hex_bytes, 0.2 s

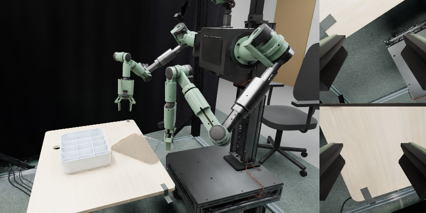R -226 527 1385, -7 99 -12, -99 -8 -7, 56. L 46 525 924, 0 100 0, 19 0 98, 55. Base. Camera 677, 0 34 94, 100 0 0

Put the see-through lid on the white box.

87F80784682D7F171839C8238878388007FF8693B8800800800
